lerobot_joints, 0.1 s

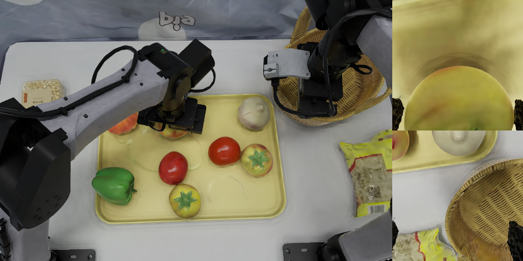R joints 11 102 96 -85 0 -71, 314 -234 171, -2 -1 -100, 99 -14 -2, 93. L joints -42 122 95 -63 0 -31, 302 32 43, -1 0 -100, -19 -98 0, 93. Camera 55 -7 721, 32 -2 -95, -3 -100 1
{"right_j1.pos": 11.4, "right_j2.pos": 102.0, "right_j3.pos": 96.2, "right_j4.pos": -85.1, "right_j5.pos": 0.1, "right_j6.pos": -70.8, "right_grip.pos": 99, "left_j1.pos": -41.8, "left_j2.pos": 122.2, "left_j3.pos": 95.1, "left_j4.pos": -63.1, "left_j5.pos": -0.1, "left_j6.pos": -31.1, "left_grip.pos": 99}

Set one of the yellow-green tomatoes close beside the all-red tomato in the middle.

{"right_j1.pos": 11.4, "right_j2.pos": 102.0, "right_j3.pos": 96.2, "right_j4.pos": -85.1, "right_j5.pos": 0.1, "right_j6.pos": -70.8, "right_grip.pos": 100, "left_j1.pos": -41.8, "left_j2.pos": 122.6, "left_j3.pos": 94.7, "left_j4.pos": -62.0, "left_j5.pos": -0.4, "left_j6.pos": -31.1, "left_grip.pos": 100}
